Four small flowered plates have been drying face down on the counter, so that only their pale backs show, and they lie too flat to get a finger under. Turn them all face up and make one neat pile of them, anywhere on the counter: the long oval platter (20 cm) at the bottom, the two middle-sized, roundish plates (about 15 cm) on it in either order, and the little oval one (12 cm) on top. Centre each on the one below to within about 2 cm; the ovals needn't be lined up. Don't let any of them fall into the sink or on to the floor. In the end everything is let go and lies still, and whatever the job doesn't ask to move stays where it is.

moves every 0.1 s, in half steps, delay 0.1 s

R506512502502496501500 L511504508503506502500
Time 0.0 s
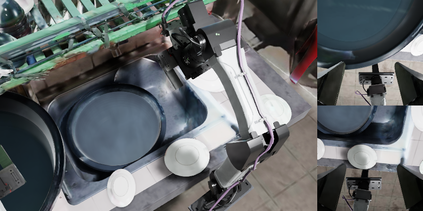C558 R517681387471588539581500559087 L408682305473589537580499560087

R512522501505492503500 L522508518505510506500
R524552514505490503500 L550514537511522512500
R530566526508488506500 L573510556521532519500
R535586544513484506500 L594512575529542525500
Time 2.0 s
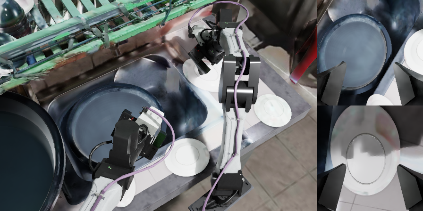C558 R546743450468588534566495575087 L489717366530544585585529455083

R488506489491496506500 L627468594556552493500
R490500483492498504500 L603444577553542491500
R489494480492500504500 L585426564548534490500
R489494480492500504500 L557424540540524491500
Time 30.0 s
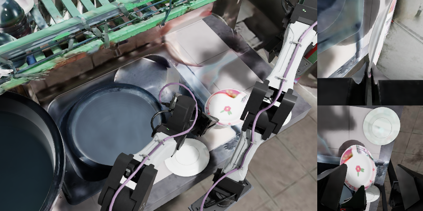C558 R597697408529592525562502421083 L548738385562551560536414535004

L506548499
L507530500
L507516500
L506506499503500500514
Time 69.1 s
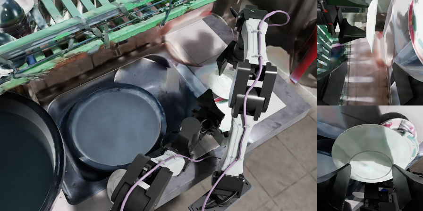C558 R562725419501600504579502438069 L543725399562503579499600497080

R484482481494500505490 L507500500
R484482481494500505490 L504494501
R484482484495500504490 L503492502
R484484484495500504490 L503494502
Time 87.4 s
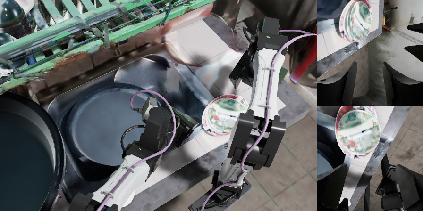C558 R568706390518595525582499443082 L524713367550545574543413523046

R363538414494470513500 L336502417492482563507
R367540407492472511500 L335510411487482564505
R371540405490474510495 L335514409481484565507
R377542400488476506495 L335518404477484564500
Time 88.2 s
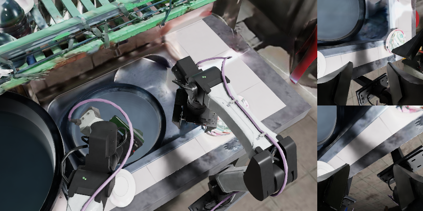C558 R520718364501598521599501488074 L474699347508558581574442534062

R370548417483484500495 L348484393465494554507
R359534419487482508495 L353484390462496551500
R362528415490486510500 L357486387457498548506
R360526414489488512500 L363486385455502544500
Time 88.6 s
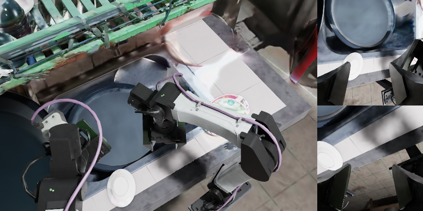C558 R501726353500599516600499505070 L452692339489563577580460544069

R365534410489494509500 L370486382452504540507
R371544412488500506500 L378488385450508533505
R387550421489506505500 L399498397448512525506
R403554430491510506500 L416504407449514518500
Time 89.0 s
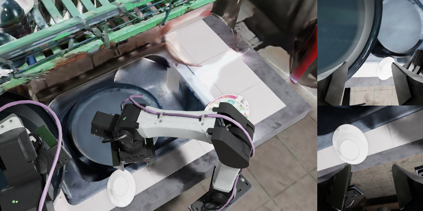C558 R479733341497599514599501515070 L426684327468567567581483555077

R443558445492512501500 L451512424457518509500
R475562458492510497500 L476512437463518504500
R501552471493510495500 L502516452472516498500
R519548477493508493500 L515518464477514494500
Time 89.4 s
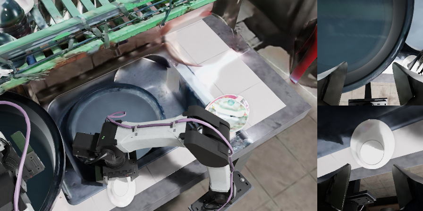C558 R467742334496599513599502513070 L413682318462572558583499556079

R527538480491506491500 L521520471481512492500
R524526480491504491500 L521520473484510491500
R518504485495502497500 L520518475484508491500
R514488490496500499500 L519516477484506491500
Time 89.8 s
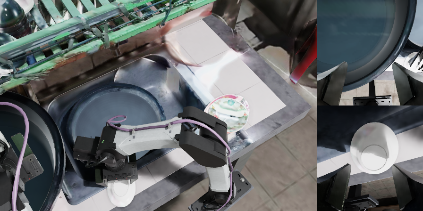C558 R468745334496599513599502512070 L413682318463573557584501554079

R515488489 L519516477485506490500
R515488489 L519516477487506491500
R515488489 L519518477487506491500
R515488489 L519518477486506492500
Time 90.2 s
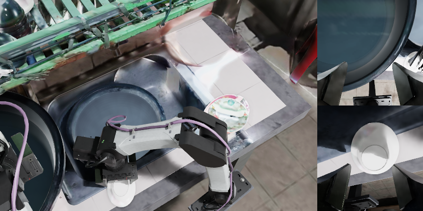C558 R467745334496599513599503512070 L413682318463574557584501554079

R516488487 L519518477486506492500
R516488487 L519518477486506492500
R516488487 L519518477487506491500
R515488489 L519518477486506492500
R515488489 L519516477487506491500
R516488487 L518514478489504492500
R516488487 L517514480489504492500
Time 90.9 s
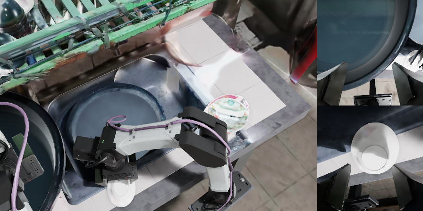C558 R467745334496599513599503512070 L414683317464575556585501553079

R516488487 L514512480490504493500
R515488489 L515512481490504493500
R516488487 L515512481490504493500
R516488487 L515512481490504493500
R516488487 L515512481490504493500
R515488489 L515512481490504493500
R516488487 L513510482490504493500
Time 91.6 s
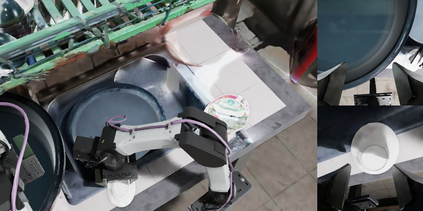C558 R467745334496599513599503512070 L414683317465576555585501553079

R515490489 L509508487493502495500
R515490489 L505504493
R515490489 L503504495
R515490489 L502504497
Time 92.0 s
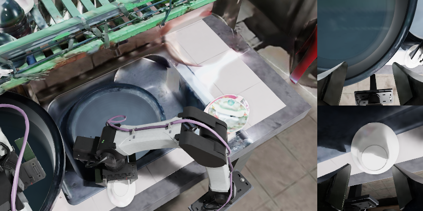C558 R467745334496599513599503512070 L415684315467577554586501552079

R515488489 L502504497
R515490489 L501504498
R516492491 L501504498
R517496493 L501504498
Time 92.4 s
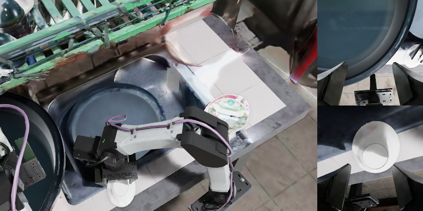C558 R467744334494599513599504512070 L415684315467578554586501552079

R519498491 L501504498
R517498493 L501504498
R517498493 L501504498
R517498493
R517498493
R517498493
R517498493
R515500493
R512502496
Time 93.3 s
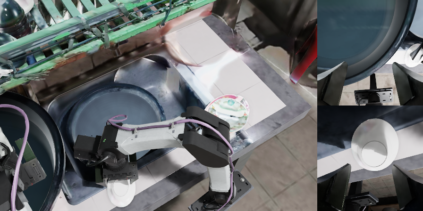C558 R468743333495599512599504512070 L416684315467578553586501552079

R510504497
R510506497
R510504497
R508504499
R507504497
R508516499501500496500
R508528499502500494500
R508540499503500492500
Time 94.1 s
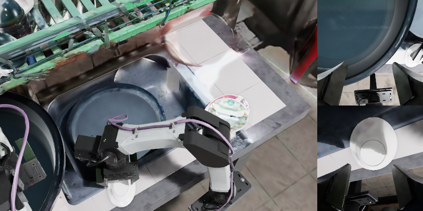C558 R469744333496599511599502512070 L416684315467578553586501552079

R503546500503500492500
R494552501503500495500
R490560503
R492564504
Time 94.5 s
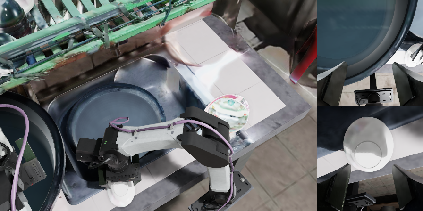C558 R470746333498599511599500512070 L416684315467578553586501552079

R489562505
R487550505
R487538505
R490532503504502498492
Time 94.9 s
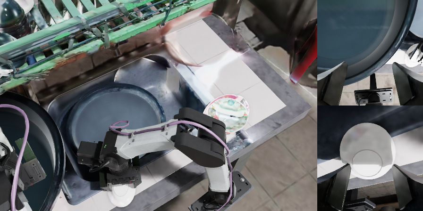C558 R470751333498599511599501512070 L416684315467578553586501552079

R495532504505502496492
R495532504503500495495
R497532505
R497532505
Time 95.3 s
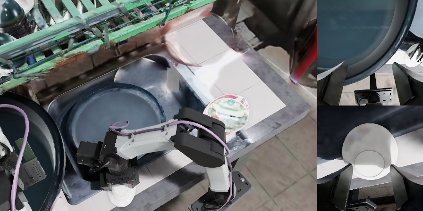C558 R470751333498599511599501512063 L416684315467578553586501552079

R497532505
R497532505503500495494
R499530504503500495494
R499530504503500495494
R499530504503500495504
R499530504503500495500
R501530506503500495490
R502530504503500495490
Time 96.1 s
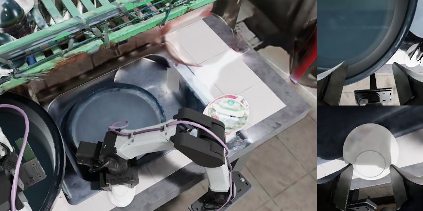C558 R469751332497599511599501512061 L416684315467578553586501552079

R502530504503500495490
R504532505505500493492
R504532505505500493493
R504532505505500493493
R504532505505500493488
R504532505505500493490
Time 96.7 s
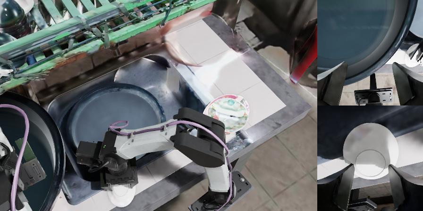C558 R469751332498599511599501512057 L416684315467578553586501552079

R504530505505500493490
R504532505505502493493
R504532505505500493494
R504532505505500493494
R504532505505500493488
R504532505505502493490
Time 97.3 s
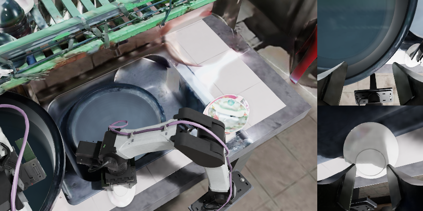C558 R469750332498599511599501512050 L416684315467578553586501552079

R504534505505502493490
R505536506505500493493
R505536506505500493494
R505536506505500493494
R505536506505500493488
R505536506505500493490
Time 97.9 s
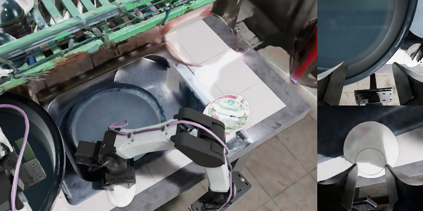C558 R469750332498599510599501512046 L416684315467578553586501552079

R505536506505500493490
R505536506505500493490
R505536506505500493490
R505510506503502495490
R505484506502502494490
R507466507503502495490 L511502508500506503500
R508448510 L523506516502512504500
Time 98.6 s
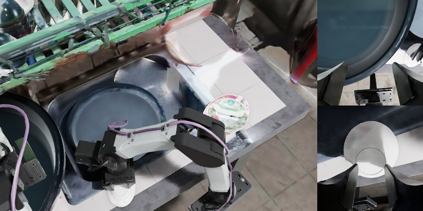C558 R469749332498599510599501512044 L416684315467578553586501552079

R529436521502508497490 L548512539506526512500
R549428532503510500490 L570510561513538519500
R587432551503516500490 L591506583523548530500
R613440565504520501490 L595498598531552536500
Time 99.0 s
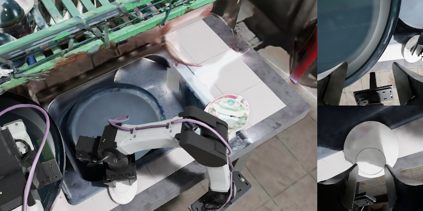C558 R473742336498599511600501508044 L429692321479579557594502533079

R643460571502522497490 L595498608539552539500
R650474571502522494490 L592494616541552539500
R649478570503520495490 L592492620546550539500
R647478566502518497490 L595484625550550537500
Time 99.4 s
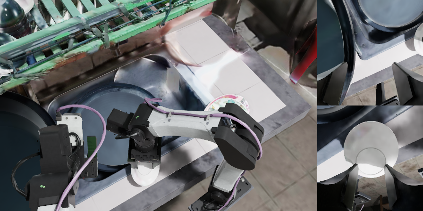C558 R491738347500599511600501492044 L446700333490573568599511503079

R647478566502516497490 L597484629552550534500
R646478563502514497490 L602486633551550531500
R642478563501512496490 L607488633553550529500
R638478560498512496490 L612486632557550527500
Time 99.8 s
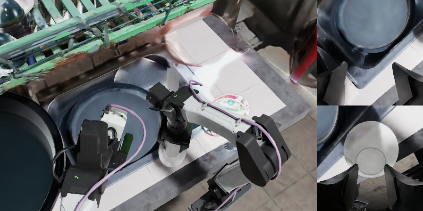C558 R514736361502599513597501474044 L464706348505562578593526474079

R628472565494518498490 L618480631559550524500
R617462570493522500490 L624478630561552521500
R601450586492526504490 L631474631562554516500
R592448596493530507490 L637472625564558513500
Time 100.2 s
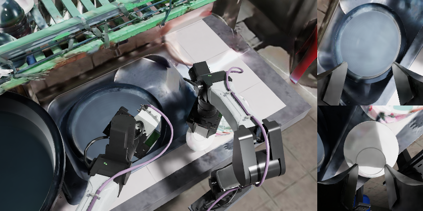C558 R536733374508599509589497455044 L481714365520551584579543456079

R583452602491526509490 L642470621564558510500
R575456602491524509490 L648460620568558508500
R560462610490514510490 L653448619577558515500
R550466613490506510490 L657442615587556522500
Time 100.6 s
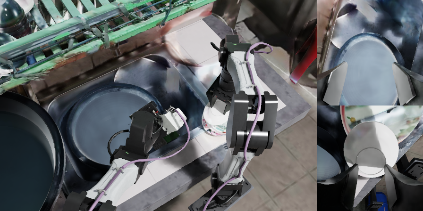C558 R552728394507600505579497439044 L499725381540540582560557443079

R537472604490500510490 L657448600598550537500
R530476589490498510490 L658458588608544549500
R520478555490496510490 L650454568609534554500
R513478531491496509490 L641448553606524555500
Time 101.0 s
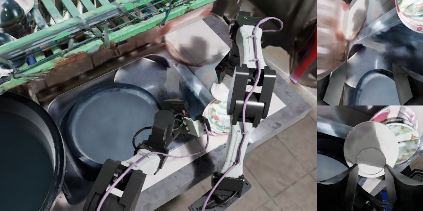C558 R559726415505600504578499437044 L521733395556524580530583454079

R503482502490498508490 L619430532592514543500
R498484489491498506490 L598420520577506532500
R498488486494498505490 L565422511558498519500
R498490486494498505490 L542430510544494511500
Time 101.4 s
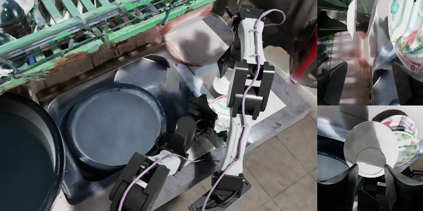C558 R561725419504600502578498438044 L541734399564511576503599483079

R499490492497498505490 L519444511531492505500
R499490492 L509456511523492499500
R499490494 L505462511518492495500
R499490494 L506462509515492493500
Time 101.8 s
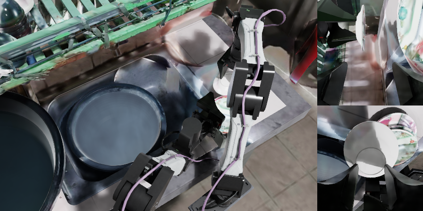C558 R561725418504600501578497438044 L544730399564508577496600493079

R499490494 L508462510516492491500
R499490494 L509462509516494491500
R499490494 L509462509514494490500
R499490494 L509462509514494490500
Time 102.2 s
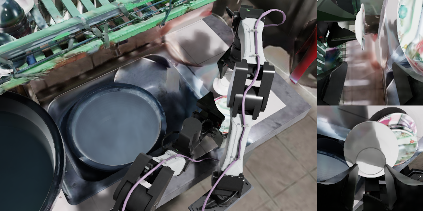C558 R561724418504600501578498438044 L543730399563508577496600493079

R499492494 L509462509514494490500
R501496496 L509460509514494490500
L509462509514494490500
L509462509514494490500
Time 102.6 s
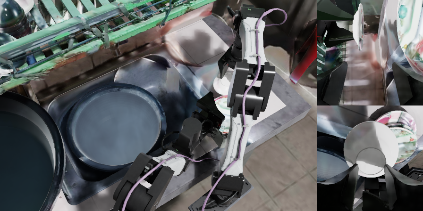C558 R561723417502600500579498438044 L543730399563508577496600493079

L510462507514494490500
L509462509514494490500
L509462509514494490500
L510462507514494490500
L510462507514494490500
L509460509514494490500
L510462507514494490500
L510460507514494490500
L510462507513496492500
L510462507513496492500
L510462507514496490500
L510462507514496490500
L510462507514496490500
L510462507513496492500
L510462507513496492500
L508466506513496492500
